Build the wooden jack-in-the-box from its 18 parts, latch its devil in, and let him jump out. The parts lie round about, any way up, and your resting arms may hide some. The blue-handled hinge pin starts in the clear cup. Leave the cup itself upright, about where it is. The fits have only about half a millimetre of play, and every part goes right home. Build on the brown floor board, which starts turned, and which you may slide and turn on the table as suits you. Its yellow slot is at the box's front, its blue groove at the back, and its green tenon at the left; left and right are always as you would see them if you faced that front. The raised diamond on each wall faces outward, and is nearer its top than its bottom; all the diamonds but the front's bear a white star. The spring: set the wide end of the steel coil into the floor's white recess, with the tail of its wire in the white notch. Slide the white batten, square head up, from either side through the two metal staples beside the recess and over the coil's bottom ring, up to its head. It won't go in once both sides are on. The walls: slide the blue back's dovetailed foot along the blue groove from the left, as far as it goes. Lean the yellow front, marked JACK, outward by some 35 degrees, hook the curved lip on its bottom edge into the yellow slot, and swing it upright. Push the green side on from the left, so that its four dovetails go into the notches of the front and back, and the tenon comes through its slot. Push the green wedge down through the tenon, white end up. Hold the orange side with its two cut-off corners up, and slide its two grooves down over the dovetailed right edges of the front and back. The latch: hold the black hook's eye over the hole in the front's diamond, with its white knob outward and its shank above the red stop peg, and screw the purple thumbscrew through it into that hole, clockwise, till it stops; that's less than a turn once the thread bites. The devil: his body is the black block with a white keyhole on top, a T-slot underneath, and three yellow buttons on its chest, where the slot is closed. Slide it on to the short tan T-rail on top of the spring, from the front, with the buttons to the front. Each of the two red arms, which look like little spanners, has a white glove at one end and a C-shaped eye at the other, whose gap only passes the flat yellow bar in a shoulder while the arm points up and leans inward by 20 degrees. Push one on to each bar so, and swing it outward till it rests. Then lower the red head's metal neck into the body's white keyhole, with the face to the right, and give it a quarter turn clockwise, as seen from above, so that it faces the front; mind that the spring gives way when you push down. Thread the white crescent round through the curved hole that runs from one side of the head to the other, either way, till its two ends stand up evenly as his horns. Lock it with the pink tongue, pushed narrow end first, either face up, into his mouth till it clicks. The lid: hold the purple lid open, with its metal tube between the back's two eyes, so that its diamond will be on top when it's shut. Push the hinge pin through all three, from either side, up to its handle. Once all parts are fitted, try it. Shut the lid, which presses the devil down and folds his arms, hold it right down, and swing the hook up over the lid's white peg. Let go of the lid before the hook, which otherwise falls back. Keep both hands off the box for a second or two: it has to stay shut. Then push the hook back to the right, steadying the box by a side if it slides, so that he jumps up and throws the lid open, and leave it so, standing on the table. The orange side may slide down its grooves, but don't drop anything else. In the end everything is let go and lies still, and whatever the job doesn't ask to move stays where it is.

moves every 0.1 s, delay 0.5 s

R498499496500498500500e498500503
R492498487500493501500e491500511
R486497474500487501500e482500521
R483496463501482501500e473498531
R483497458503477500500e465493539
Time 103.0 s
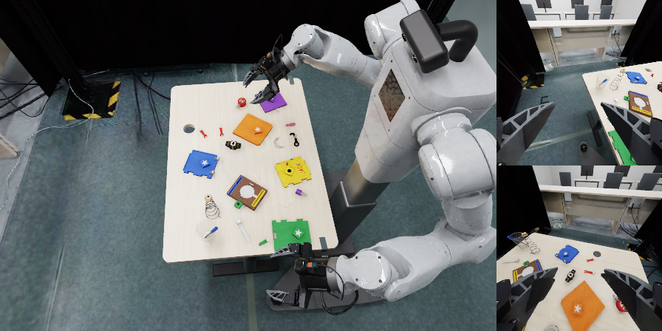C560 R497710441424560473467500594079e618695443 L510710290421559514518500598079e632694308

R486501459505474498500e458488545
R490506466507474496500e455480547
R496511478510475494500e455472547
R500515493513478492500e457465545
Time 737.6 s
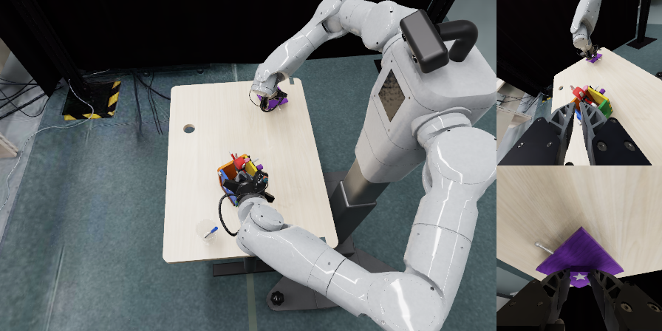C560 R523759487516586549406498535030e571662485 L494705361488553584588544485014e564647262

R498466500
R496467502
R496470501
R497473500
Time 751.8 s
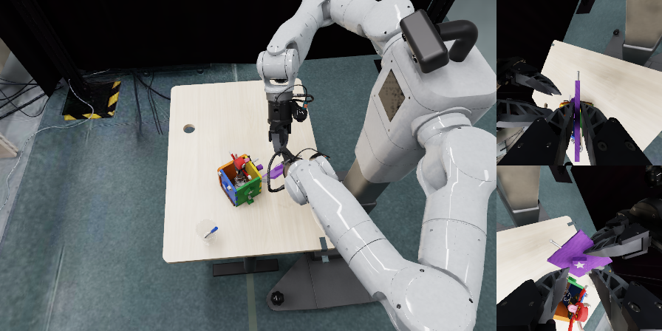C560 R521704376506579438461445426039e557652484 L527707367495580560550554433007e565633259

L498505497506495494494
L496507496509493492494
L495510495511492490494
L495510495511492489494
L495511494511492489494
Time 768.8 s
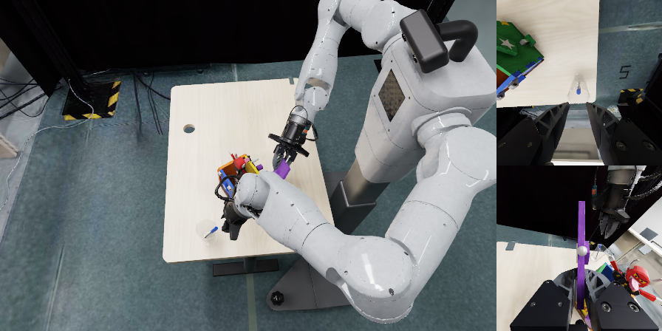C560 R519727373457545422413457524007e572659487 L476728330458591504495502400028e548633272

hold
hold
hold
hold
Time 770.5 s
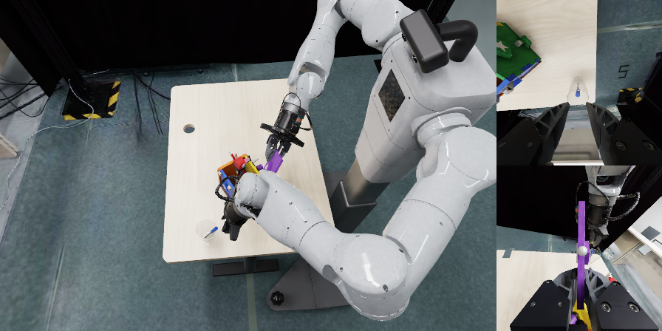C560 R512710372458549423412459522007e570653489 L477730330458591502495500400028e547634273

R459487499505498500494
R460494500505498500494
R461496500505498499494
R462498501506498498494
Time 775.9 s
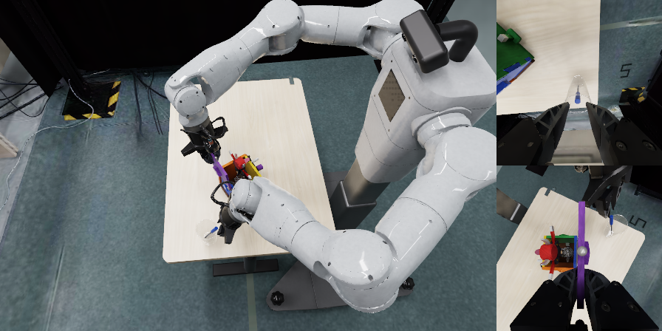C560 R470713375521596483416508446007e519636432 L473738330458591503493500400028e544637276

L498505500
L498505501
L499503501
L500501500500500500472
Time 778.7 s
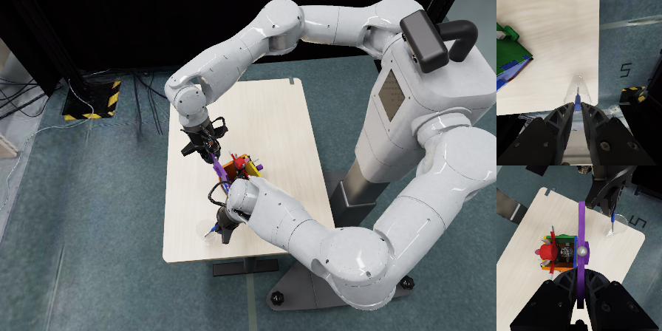C560 R470713375521596483416508446007e519636432 L471736330459591503492499400010e544636277

L501486500512490501490
L500490501514488501490
L502495500514487500490
L503496500514487500490
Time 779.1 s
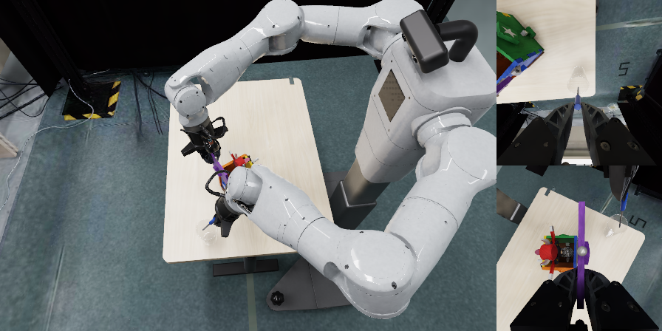C560 R470713375521596483416508446007e519636432 L471720331458590505495503400010e548630272

L504497500515488500490
L505498500515488500490
L506500500515488499490
L506500501515488498490
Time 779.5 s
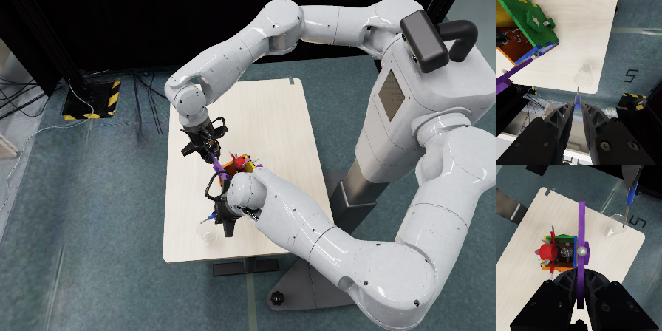C560 R470713375521596483416508446007e519636432 L471714331455588514510520402010e553630268

L506500499515488498490
L506499499515488498490
L506500499515489497490
L505500500516489497490
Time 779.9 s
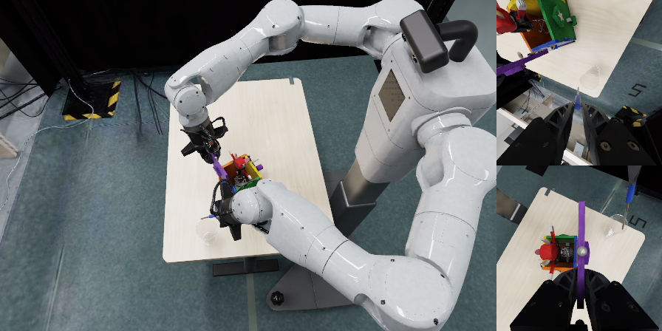C560 R470713375521596483416508446007e519636432 L473713331452585524527540412010e559632263

L505500499516489496490
L506500498515489496490
L505500498515489496490
L506500499515490495490
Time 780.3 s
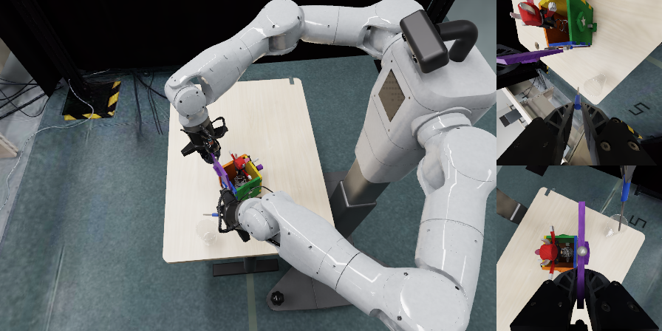C560 R470713375521596483416508446007e519636432 L475713331450580534542556429011e565635260

L506500498515490495490
L505500498515490495490
L506501499516491494490
L505500499516491494490
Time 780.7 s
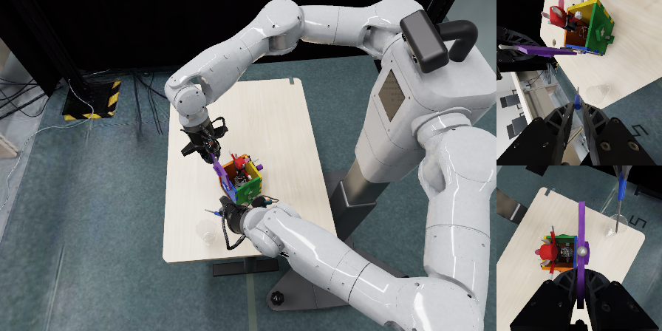C560 R470713375521596483416508446007e519636432 L477713331448574544555568451011e571637257

L505501497515491494490
L505501497515491493490
L505501497515491493490
L505500497515492493490
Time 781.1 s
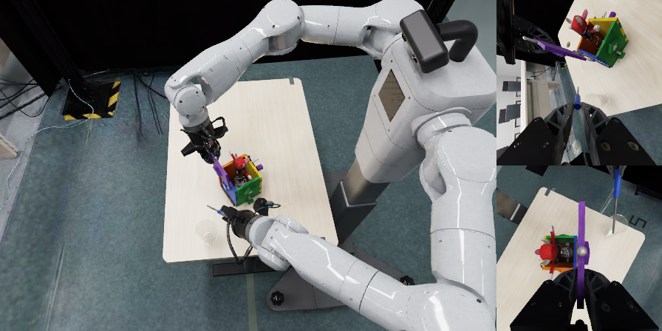C560 R470713375521596483416508446007e519636432 L480712331447567553566571476011e575639256

L506501498516493492490
L505500497516493492490
L505501497515493492490
L505501497515493492490
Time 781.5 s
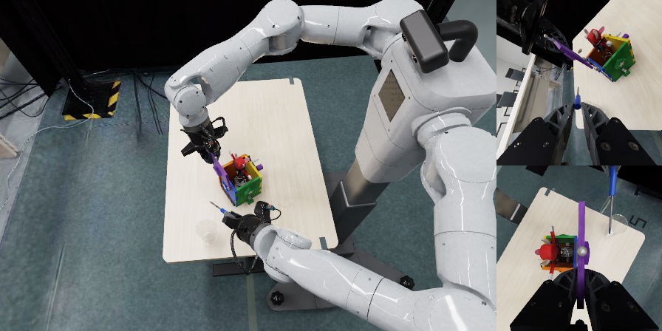C560 R470713375521596483416508446007e519636432 L482712331446558560574567501011e579640255

L505501498515494492490
L506502497516494491490
L506503497516495490490
L506503497515495490490
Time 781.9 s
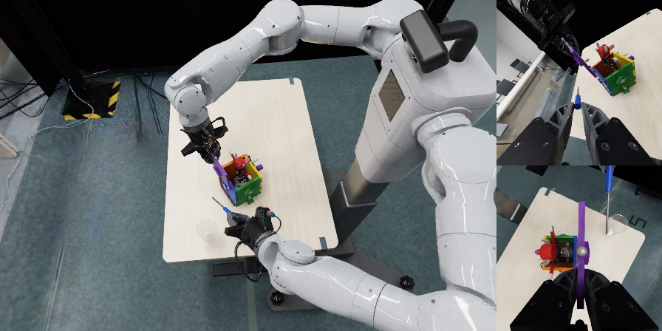C560 R470713375521596483416508446007e519636432 L484712331446549568580555524011e581641254

L506502498515495491490
L507502500515496491490
L507503499515497490490
L506502499516498490490
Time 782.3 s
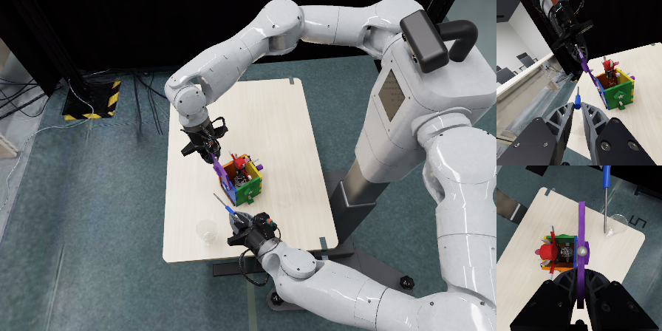C560 R470713375521596483416508446007e519636432 L486711331445539574583537542011e582642254

L506503499516498490490
L506505499515498489490
L506514499515498489490
L505521499515499490490
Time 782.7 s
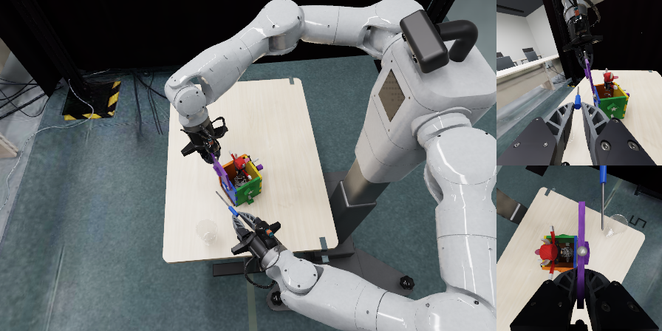C560 R470713375521596483416508446007e519636432 L488711331445529578583514554011e582644254

L505532500514500489490
L503536499513499490490
L503530499509499493490
L503526499506500494490
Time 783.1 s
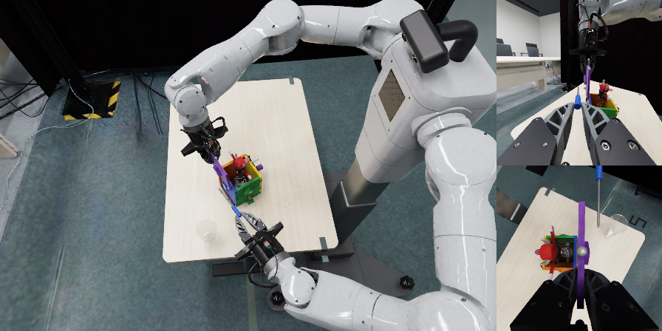C560 R470713375521596483416508446007e519636432 L490712331446518582582488557011e580647256

L501521499507500495490
L501520500506500495490
L501517500505500496490
L501511500503500498490
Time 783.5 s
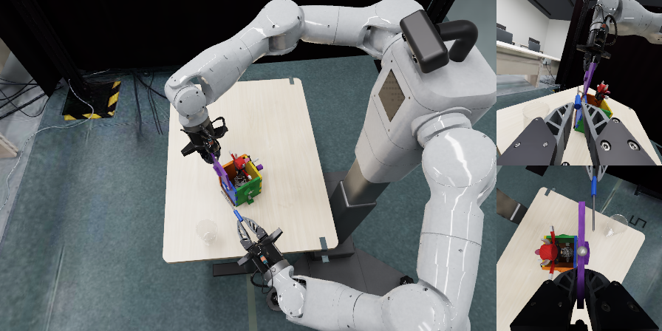C560 R470713375521596483416508446007e519636432 L491722331447508584578466553011e574655260

L501509502502500498490
L500506502503500498490
L500506503503501498490
L500506502
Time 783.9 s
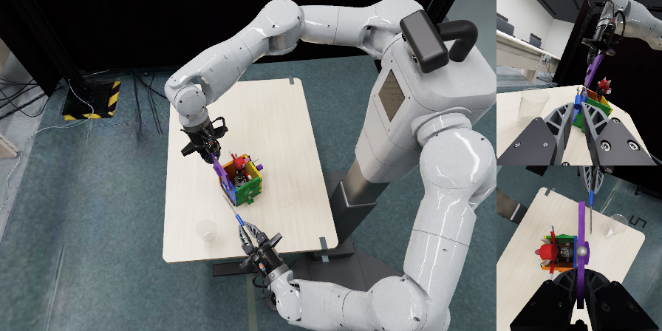C560 R470713375521596483416508446007e519636432 L492731331447504585575456549011e571663264

L500505502501500499490
L501503502
L501501503
L500500504
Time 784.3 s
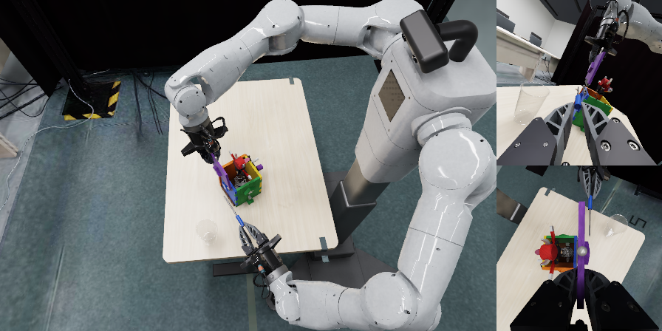C560 R470713375521596483416508446007e519636432 L492734331448502585574452547011e570666267

L500499504
L500499503
hold
hold
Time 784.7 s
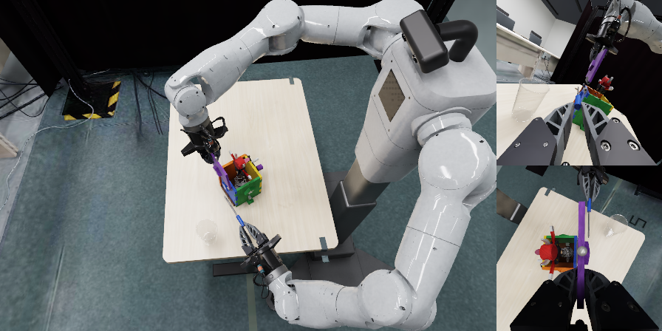C560 R470713375521596483416508446007e519636432 L492736332448502585574450546011e569668268

hold
hold
hold
hold
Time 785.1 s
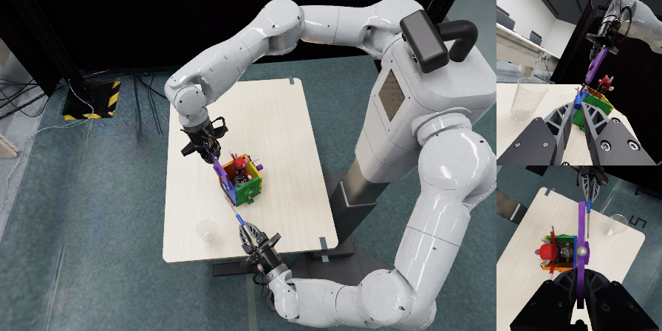C560 R470713375521596483416508446007e519635431 L492736333448502585573450546011e569668268

hold
R500502499503500501494
R501503497506501502494
R501503496507500503494
R500502497505500503494
R500503499e499491495
R500504501e500491497
R499503503
R500503501
R501502498
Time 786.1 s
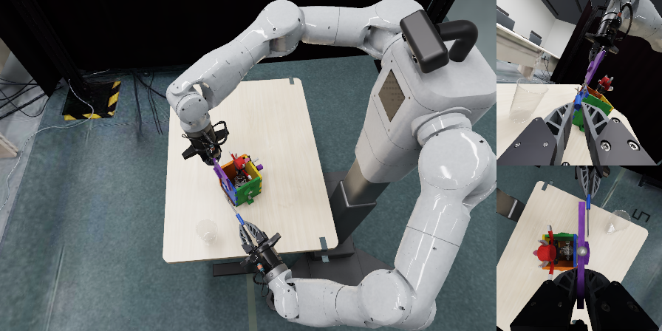C560 R470714374518598489415510448007e519635429 L492736333448502585574450546011e569668268

R502502498
R503501498
R502501498e500493496
R501502500498500499494e500493497
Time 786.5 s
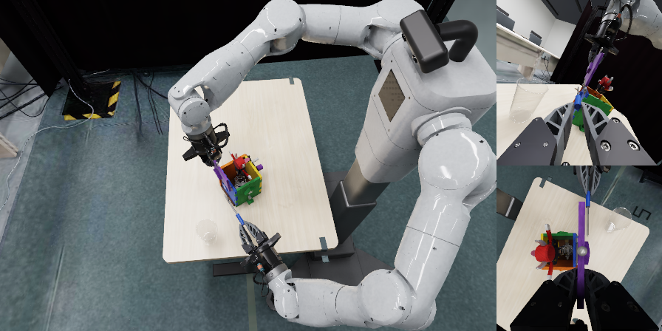C560 R470715375517598491415510448007e519633428 L492736333448502585574450546011e569668268

R499502502498499499494
R498502503498500498494
R499502503498500498494
R499503502497500498494
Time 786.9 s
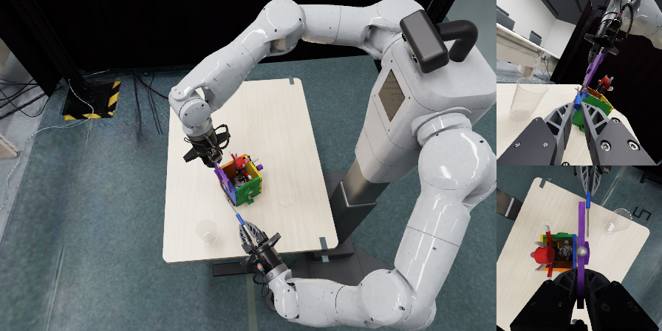C560 R471716374517598490415510448007e519632428 L492736333448502585574450546011e569668268

R500503501497500498494
R499503503497501498494
R499502503497501498494
R499502503e500497498
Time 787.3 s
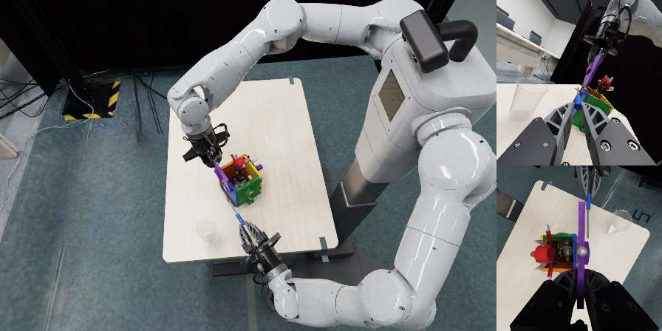C560 R471716374519597488415510448007e519631427 L492736333448502585574450546011e569668268

R499503502499500499494e500496497
R498503503
R499504502
R500504503
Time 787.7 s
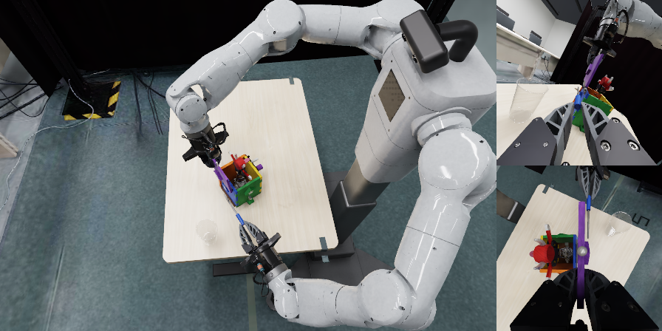C560 R471717375521596484416510447007e519633428 L492736333448502585574450546011e569668268

R500504503
R500503503
R501503503
R501503503
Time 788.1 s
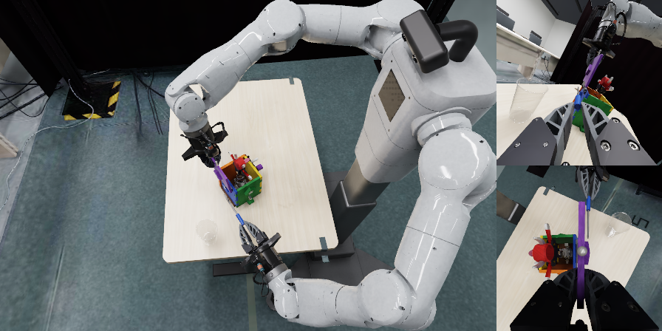C560 R470718375523596482416510447007e519632427 L492736333448502585574450546011e569668268

R501503503e500494499
R500502503e500494499
R499500503
hold
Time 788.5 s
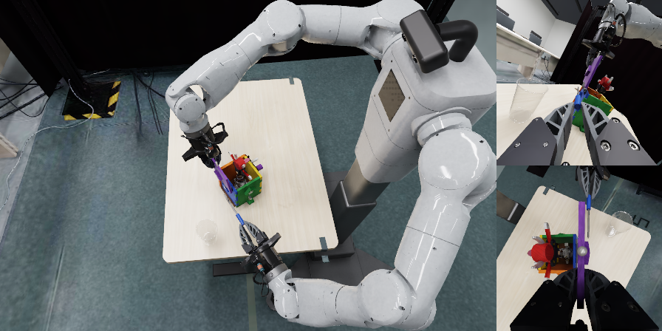C560 R471719375523596482416510447007e519633427 L492736333448502585574450546011e569668268

hold
hold
hold
hold
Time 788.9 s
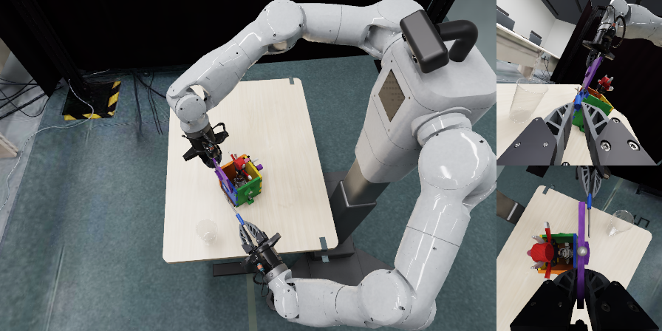C560 R471720375523596482416510447007e519631427 L492736333448502585574450546011e569668268

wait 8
R501500500 L504500502501500500490
L508500505
L511501505
L510502504500499500490
L508502503
L506502501
L504502500
L505502501
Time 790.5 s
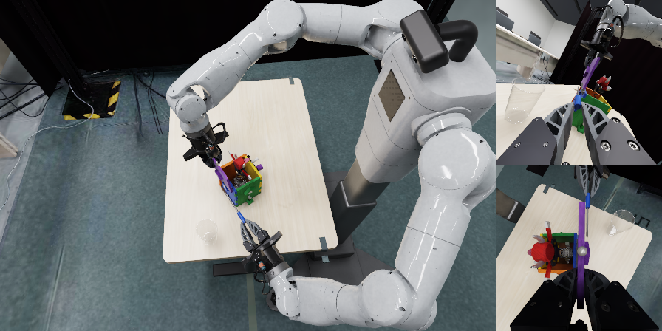C560 R471720376522596483416510447007e519631427 L494735335448501585574450546011e570668268

L506502502501499500490
Re500494497 L506502501
Re500493497 L505502501
L503500500
